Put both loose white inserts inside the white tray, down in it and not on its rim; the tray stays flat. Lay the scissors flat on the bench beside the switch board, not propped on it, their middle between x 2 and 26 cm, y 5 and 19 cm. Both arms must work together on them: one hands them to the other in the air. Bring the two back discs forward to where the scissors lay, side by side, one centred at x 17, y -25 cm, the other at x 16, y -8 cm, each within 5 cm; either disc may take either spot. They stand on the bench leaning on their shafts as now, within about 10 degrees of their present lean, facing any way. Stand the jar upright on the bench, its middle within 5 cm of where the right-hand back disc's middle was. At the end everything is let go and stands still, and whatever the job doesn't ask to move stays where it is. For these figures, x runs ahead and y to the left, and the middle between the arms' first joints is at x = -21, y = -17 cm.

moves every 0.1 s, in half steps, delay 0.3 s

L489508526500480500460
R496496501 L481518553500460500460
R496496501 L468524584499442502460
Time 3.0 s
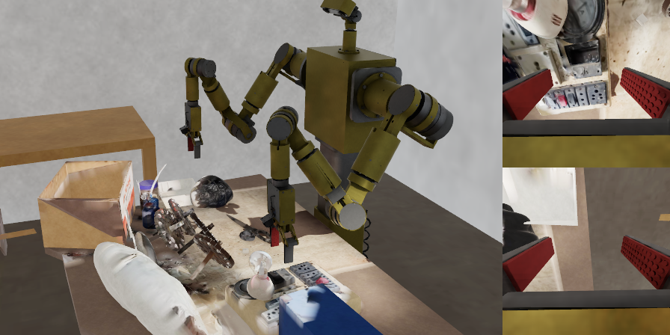C520 R445683790499600500466500594085e482655816 L520684591503600500467501594085e563655596

R496496499 L461530603497426501478
L459534613499422502500
L459534615499422502505e489514596
L459534615500424500500e493508585
L458534610500426500500
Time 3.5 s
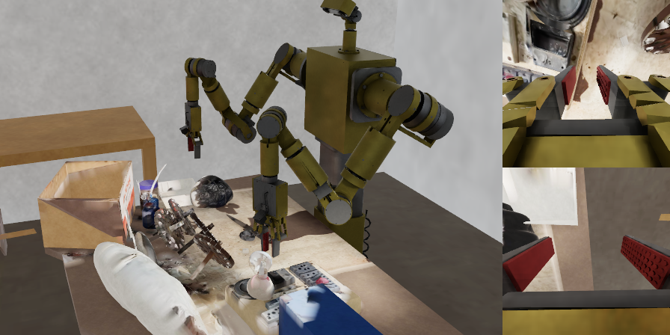C520 R445683790499600500466500594084e482655816 L512689608502600499424502565030e557658613

L461532609501434503500
L462532610501442503500
L470526589502454501500e492494510
L477520564501468498500e490492492
L490512528499486497500
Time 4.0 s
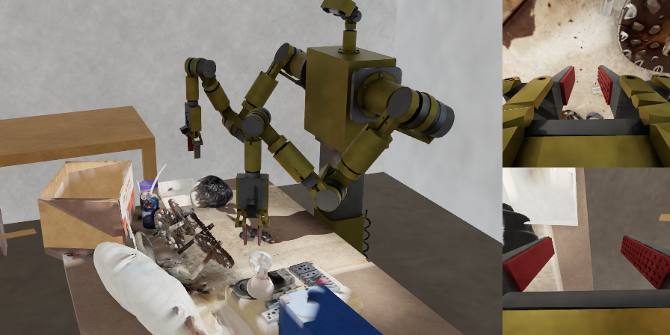C520 R445683790499600500466500594084e482654816 L499697638499600499400499499032e555659636

L500504506
hold
hold
L503504499
hold
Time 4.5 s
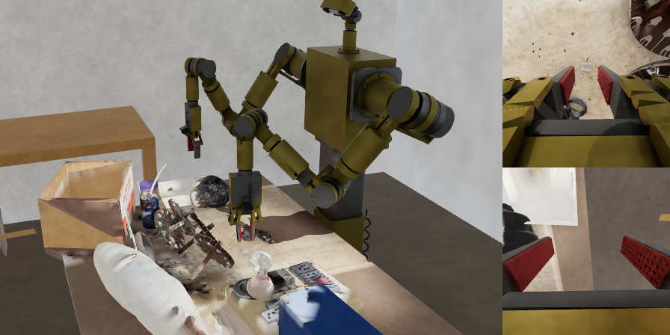C520 R445683790499600500466500594084e482654816 L495700649500600499402500480032e554658637

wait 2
L500522500500504500500
L500542500500510500500
L503542497500510500500e514516456
L503536497500506500500e510512448
L502530494
L501524498
L503512499500500500495e502502477
L503504499500500500495e499498478
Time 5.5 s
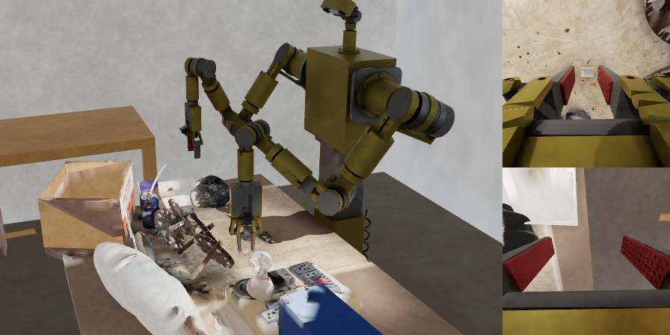C520 R445683790499600500466500594084e482654816 L495709649500600499401500486032e556661631

L500500500
L500500500
L499500504500500500505
L499500502500500500505
hold
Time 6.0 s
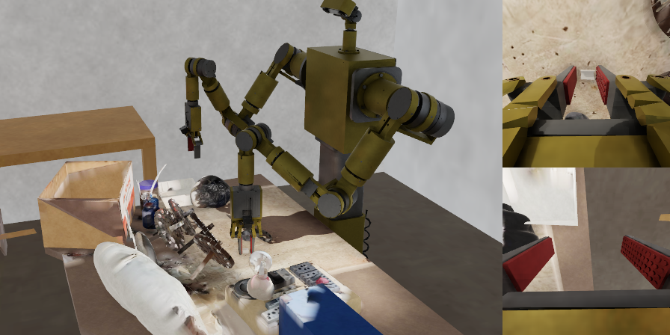C520 R445683790499600500466500594084e482654816 L496711649500600499401500486027e557661628

hold
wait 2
L500498500500500500496
L498494499
L498496499500500500495e494494481
L500498500500500500492e497496480
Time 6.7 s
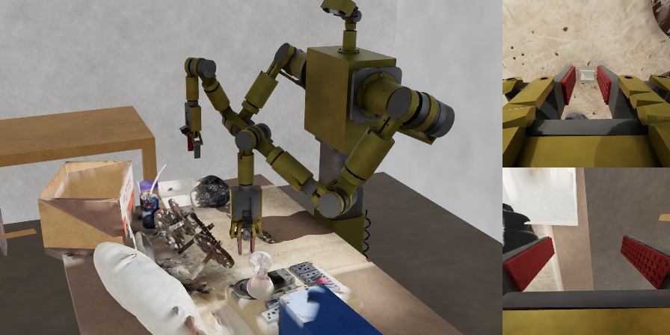C520 R445683790499600500466500594084e482654816 L496711649500600499401500486030e556661627

L499500496500500500492
L500500500500500500492
L500500500500500500493
L500500500500500500493
L500500500500500500494
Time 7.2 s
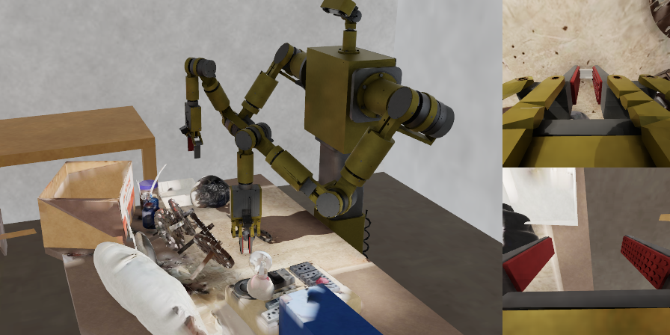C520 R445683790499600500466500594084e482654816 L496711649500600499401500486017e556660625

L500500500500500500495
L500500500500500500495
L500500500500500500495
L500490500500500500506
L500480500
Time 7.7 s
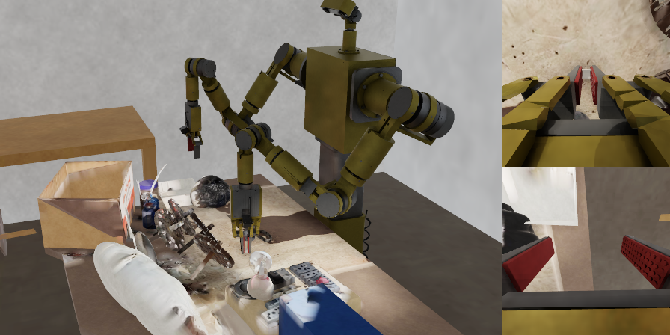C520 R445683790499600500466500594084e482654816 L496711649500600499401500486011e555660626

L500464500
L500452500e475474474
L497470501e480478472
L496492494
hold
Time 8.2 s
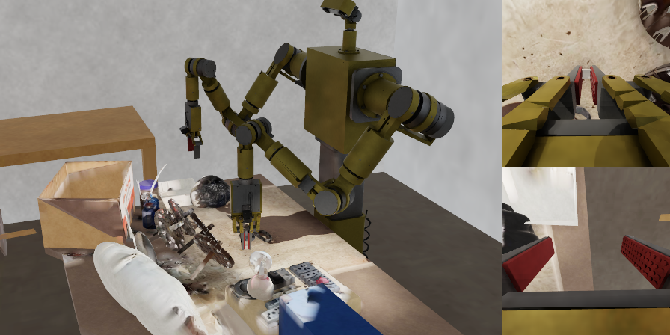C520 R445683790499600500466500594084e482654816 L496705650501600499401501486011e554659625

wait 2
R511500470500482500460 L487498525500514500500
R522500440497464501460 L471496551500528500500
R531498407497452501460 L456496580500544500500
R539498386497444501478e480478484 L448500598500558500500e444432520
R542496379497452503500e474472484 L453508602499566502500e447430523
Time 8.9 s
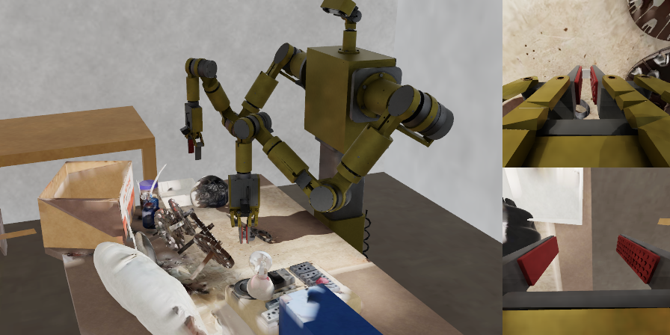C520 R446683786499600500457500591066e482654814 L493703652500600499400500493011e549654624

R539496386499462504500 L459516596497572501500
R540496378497470503500 L473518575500556500500
R540496378497476503500 L481516553500538500500
R544500380497478503500e492470446 L490524526498520499500
R543502382496480505500e491466450 L497526509
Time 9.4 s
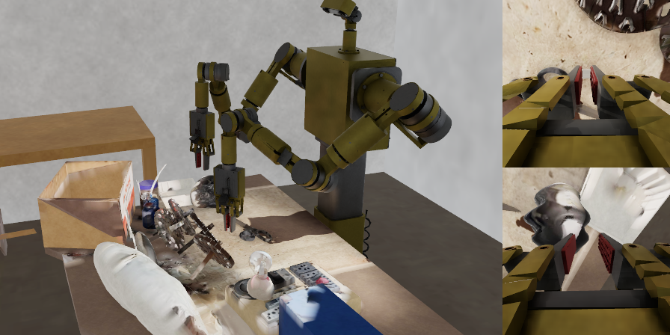C520 R456682755497600496424501565032e479649806 L482705678500600500413500549011e538640632

R533504410499486504500 L500516500500502500520
R528504427499490504500 L502504501500502500520
R514502461 L500500500500500500516
R505500491e494492500
Re494494506
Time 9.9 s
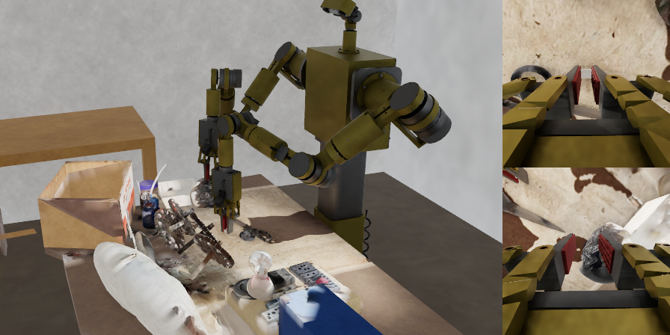C520 R466683727495600492414500552032e479644791 L480710683500600499420500560020e537637636

hold
hold
hold
R506508477498502499500 L501470496500500500505
R514518454 L503442491500502500505
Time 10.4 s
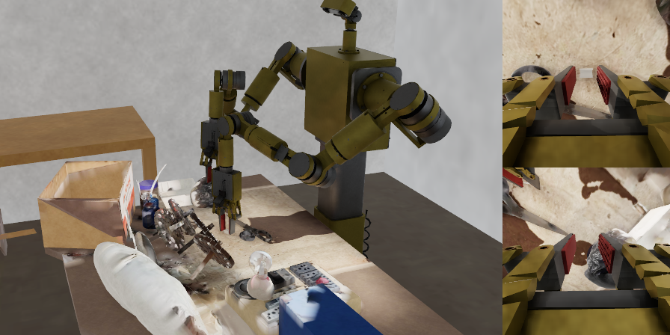C520 R467683724495600492414499551032e479642788 L480710683500600499420501560030e537637635

R525528430496504501500 L510456444501514504500
R529536415494508500500 L520484399501524504500
R533540410494508500500 L528502376499528504500
R534540406492506499500 L528502376500532506500
R535538409492506499500 L527500374497542508500e551538399
R534536412494508500500 L525496371495550509500e557532406
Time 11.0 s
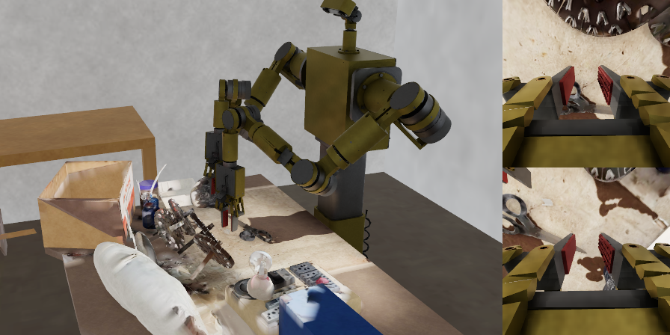C520 R472690707494599488416501555032e483643781 L483702669497600499429499570033e539639623

R526530429494506500500 L526496375495554509500
R522522446496504501500 L527494374495556509500
R511512474e504492489 L527492374495556507500
R505502493e494492498 L526494375495554507500e572490407
L520496397496542505500e561494433
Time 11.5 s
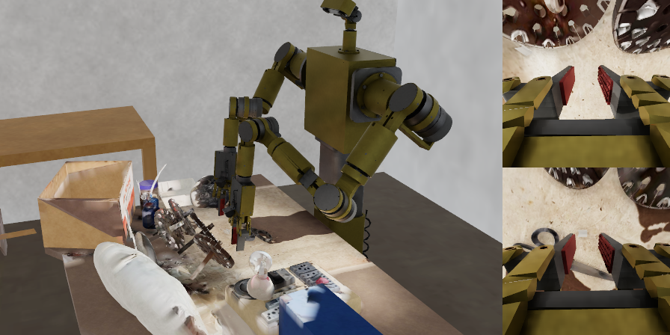C520 R480699685493598481420505559032e491643771 L490701636490600499469498595033e552645595

L517498423497532503500
L508498460497516501500
L503500486
hold
hold
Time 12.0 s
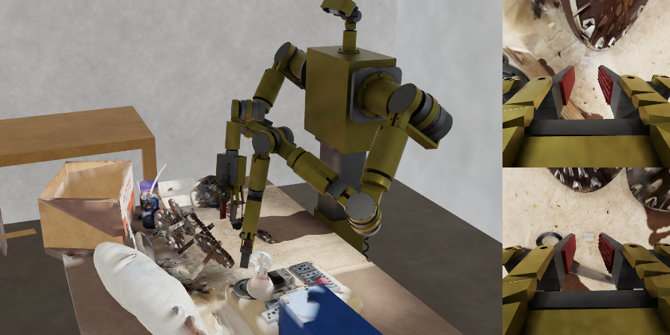C520 R481699683492598481420505560032e491642770 L495700610486599501509500600033e567642575

hold
R498522499503504497500 L494524506502512505500
R496544499505508493500 L486548510502524511500
R496542499506506494500 L489548507501518509500
R498536499506504496500 L490538505501510504500
R497526497504504499500 L485524505
R499524497506502500500 L488516504
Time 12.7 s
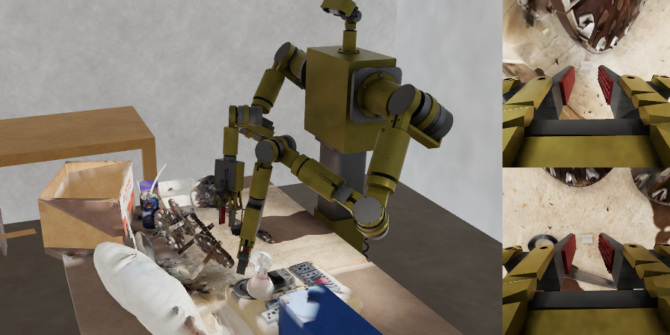C520 R480705683495599484422506563032e492642769 L493705611481598504520499598033e571644574

R498512499504500501495 L492508504500502500495
R496500501499500502495 L497502501500502500495
R500500500500500500495 L500500500500500500495
R500500500500500500492 L500500500500500500492
R500500500500500500495 L500500500500500500492
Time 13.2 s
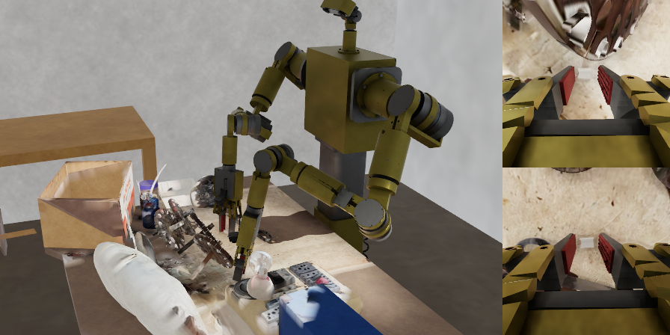C520 R480711683495599488424504565030e490638767 L491710612480598505524500597030e572646574

R500500500500500500492 L500500500500500500492
R500500500500500500492 L500500500500500500492
R500500500500500500495 L500500500500500500493
R500500500500500500493 L500500500500500500494
R500500500500500500495 L500500500500500500495
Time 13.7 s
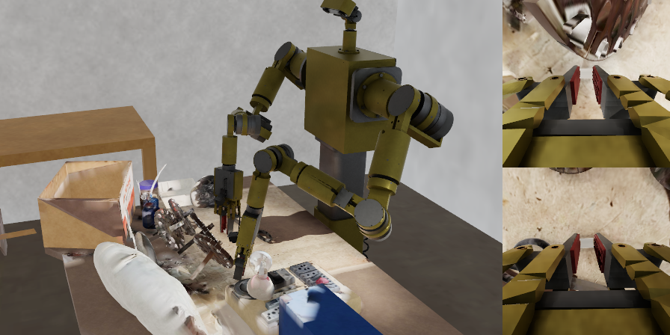C520 R479711683495599488424504565018e490638768 L491710612480598505524500597017e572646574

R500500500500500500495 L500500500500500500495
R500500500500500500506 L500500500500500500495
R500490500 L510494497500500500506
R500480500 L519488494
R501464498 L520466490
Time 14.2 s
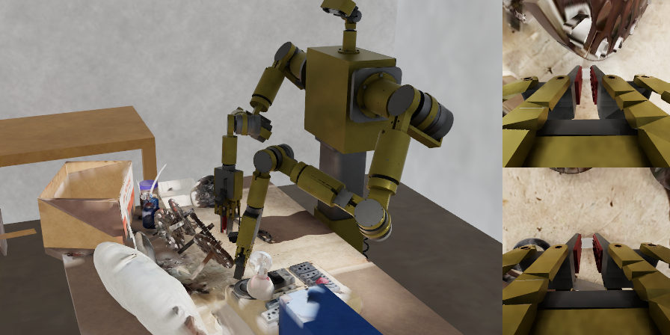C520 R479711683495599488424504565016e490638767 L491710612480598505524500597011e572646574

R501452498 L520446486
R499468497 L510464491
R498490499 L501490496
hold
hold
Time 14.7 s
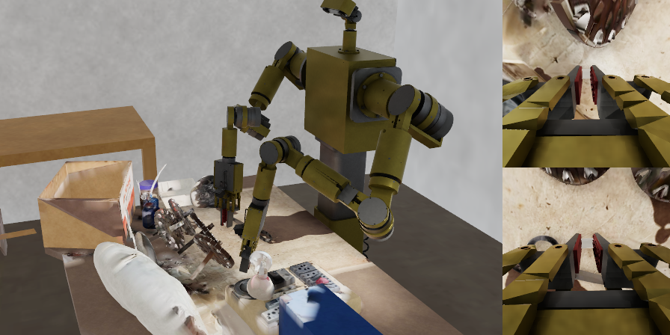C520 R479704683495599488424504565016e489636767 L495703611480598505524500597011e573644572

hold
R483498524498504506500 L497502533501476498500
R466496547493510512500 L492502563499454496500
R447496576493518514500 L489504600501436498500
R434494593493522512500e493566578 L486504620500422500500
R429492598498524506500e499554568 L484504632500432500500e433552661
R435490598499528496500 L481504636500446500500e446540668
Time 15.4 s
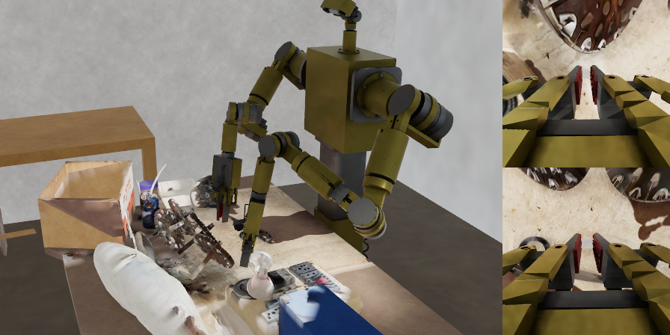C520 R475702689488598485428502569016e486639774 L494703619481598500498500600011e567647581

R430484598503530492500 L478506639502476501500
R428484599505530491500 L473504635502504501500
R427484597506530489500 L468504624501536498500
R429486598506530489500e480490537 L464504623501562498500e467474561
R428494599506530494500e483496541 L462502618501570503500e472476554
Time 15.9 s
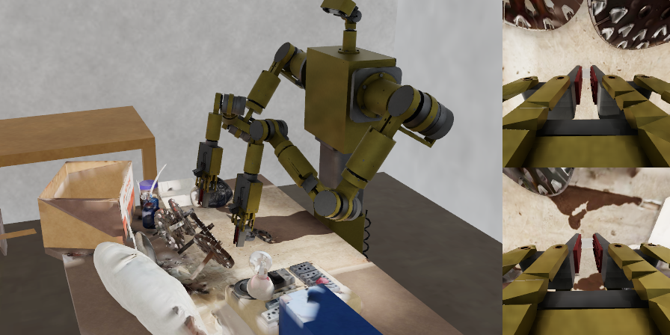C520 R456699715485598489447501585016e482648791 L489705652483598491454500589011e552655615

R429502598506526496500 L463502619501574503500
R430518598503522497500 L472504590499558504500
R432530599501518498500 L477506564501540504500
R445536582501514498500 L488518534499522502500e506506525
R457536567500512500500 L496526511500506500500e515520523
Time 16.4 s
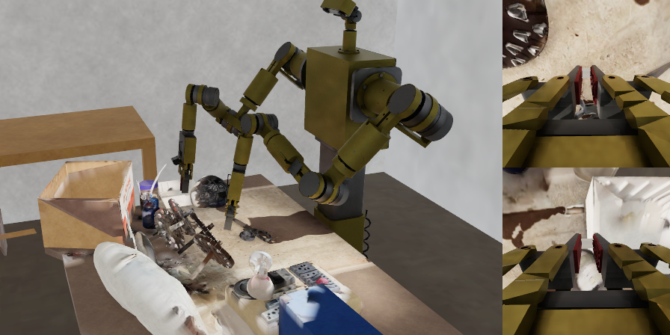C520 R438697741490599497470500595016e477646802 L480706683480598502510500600011e544648629

R476540538500506500500 L502518505501500498520
R492546516 L502506501500500500520
R501528504502500501519 L500500500500500500516
R501508503502500501519
R500500500500500500515 Le507508509
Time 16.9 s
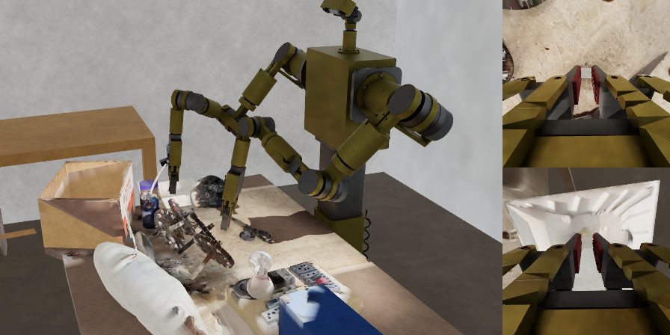C520 R426707757490599498480500598016e476648815 L478710690480598505524500597020e544648634

Le507510509
hold
hold
hold
hold
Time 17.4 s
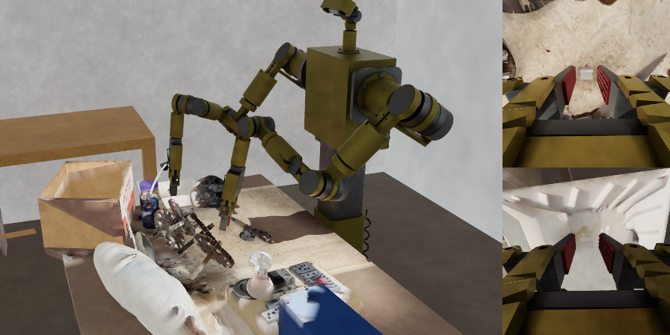C520 R427710757490599499480499598033e477649815 L477710690479598505524500597030e544649635

R500470500 L501474498
R501438498 L504446495502498501500
R525434460498498499500 L518452462510466491515
R551444425497496497500 L535470426518436479515
R567462403497496497500 L536466411519424477511
R570474395497498497500 L537456409515422476500e500498460
R571482392496508494500 L536448411511422474500e490484456
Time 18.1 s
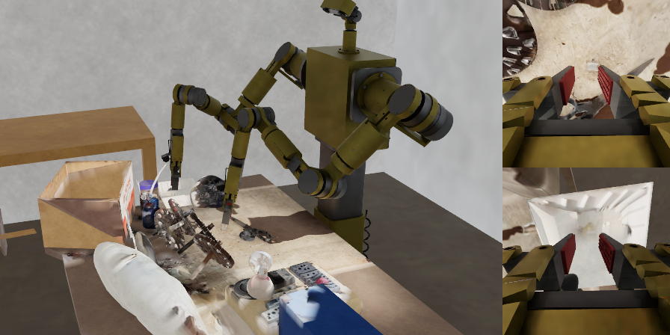C520 R430699753491600499479499598033e476646810 L480701684484598506506495600037e544648634

R571484392494518494500 L532442405509422476500
R575494393496522494500 L536444411506424477500
R576504396496528494500 L539450414504426478500
R581512400498528495500e527486437 L533462433504442482500e496488458
R584520403498526495500e524484445 L525472447503456486500e497486450
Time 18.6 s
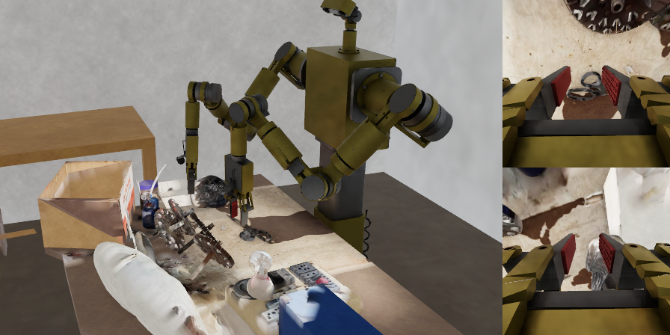C520 R449693726495600495489504599033e480644789 L491689659501599512434492575043e545648626

R579522410499524497500 L513484464498478493500
R581524410499524497500 L501496492
R567520426499520497500e504466465 Le501492468
R549516446501514498500 Le500490458
R521508476500508500500 L502500494
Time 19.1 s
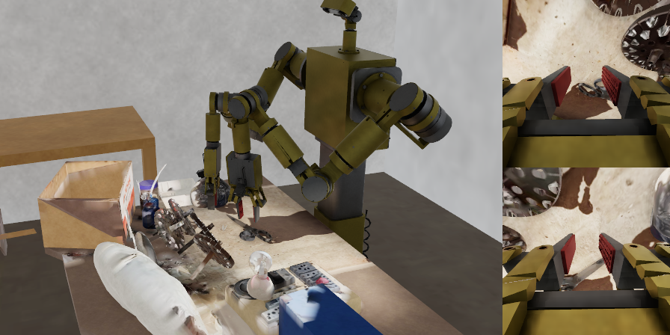C520 R469698700497600494516506599033e488641772 L498681645508599515409501542043e544646619

R501500496
R500500500
hold
hold
hold
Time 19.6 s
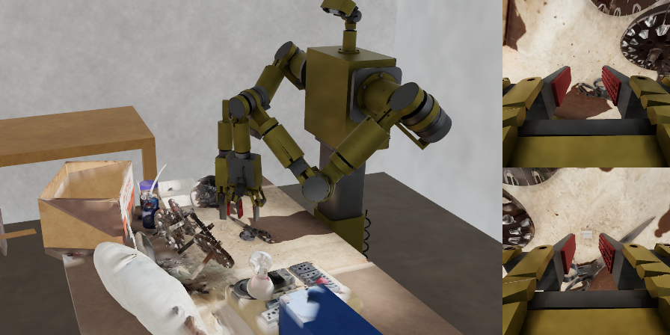C520 R478700690498600494525506597033e488635767 L498681646507599515409500543043e544645616

hold
hold
hold
R498520499
R496542501
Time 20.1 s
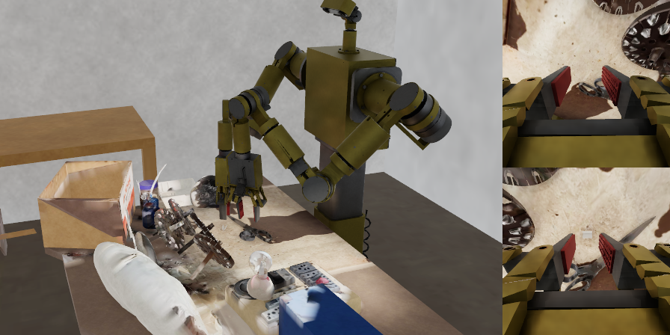C520 R478700690498600494525506597033e488635768 L498681646508599515409501542043e544645615

R497544503
R499536502
R499528502
R500522500
R500512500502498501495
R500504500502498501495e510506495
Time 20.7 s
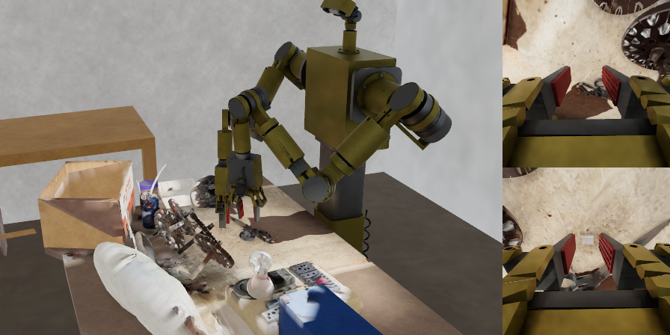C520 R478709690498600494525507597033e489638769 L498681646508599515409501542043e544645615

R500500500500500500495e508508496
R503500499499500497492
R502500501500500500495
R500500500500500500492
R500500500500500500492
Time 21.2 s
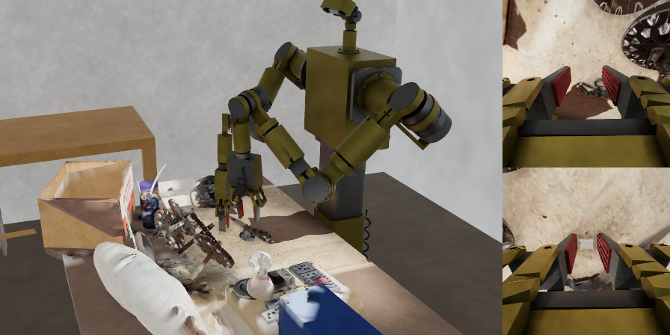C520 R477711690498600494525506597027e491640768 L498681646508599515409501542043e544645615

R500500500500500500495
R500500500500500500493
R500500500500500500494
R500500500500500500495
R500500500500500500495
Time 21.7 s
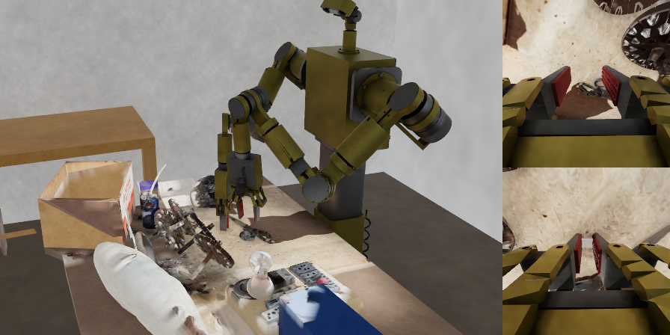C520 R477711690498600494524506597014e491640768 L498681646508599515409501542043e544645615

R500490500500500500506
R500480500
R500464500
R500452500
R499470497
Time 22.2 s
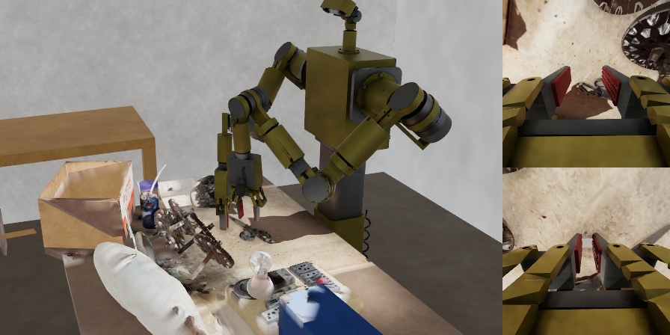C520 R477710691498600495525506597014e490639768 L498681646508599515409501542043e544645615

R499492497
hold
hold
R479496524498478506500
R460492547496458511500
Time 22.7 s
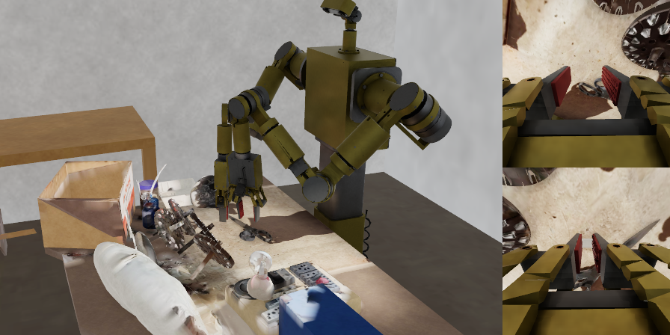C520 R477703691498600495525506597014e488637769 L498681646508599515409501542043e544645615

R435490574496440518500
R422488591498424523500
R417488600500426523500e465532609
R416488602502432524500e479534605
R425488601504462512500
R423486606508488503500
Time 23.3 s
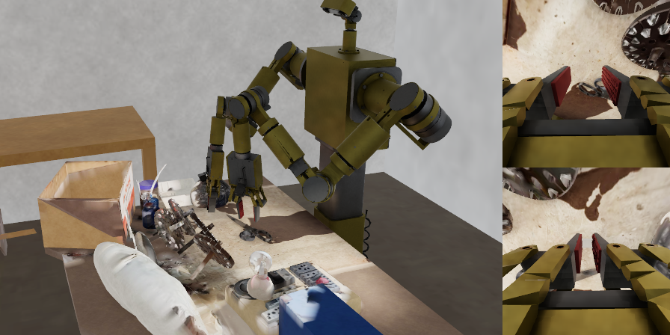C520 R463700707488599488470508595014e478640787 L498681646508599515409501542043e544645615

R427488608511528493500e496506535
R434492612512560485500e505508508
R451512606507548486500
R452528610505528493500
R461538596503514497500
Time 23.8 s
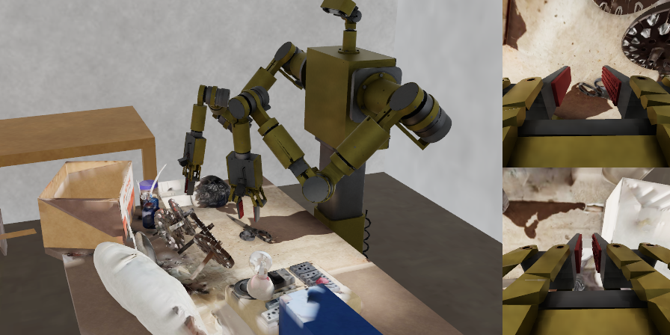C520 R443697735486599493461501592014e474643807 L498681646508599515409501542043e544645615

R469540580502506501500
R485542548
R494546521
R501528504501500498526
R501508503501500498526
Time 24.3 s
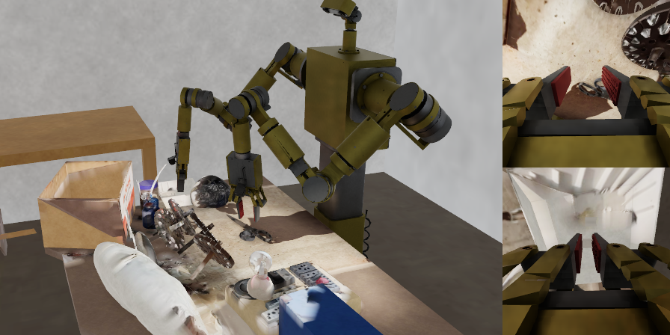C520 R433705758490599499480499598014e475646820 L498681646508599515409501542043e544645615

R500500500500500500520
hold
hold
hold
R501468498
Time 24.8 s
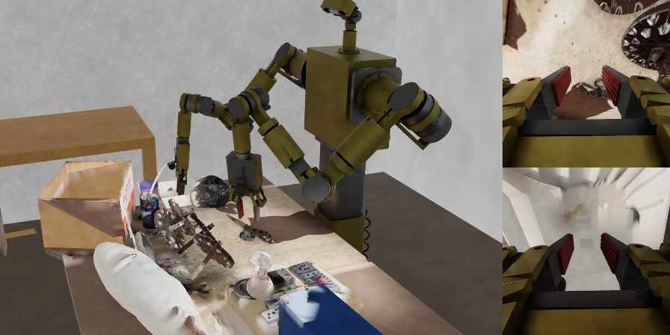C520 R433709760490600499480499598038e476648822 L498681646508599515409501542043e544645615

R501436498
R518426457496506499500
R537430420496512499500
R551444395495512496500
R555454388495514496500
R565468390495524496500
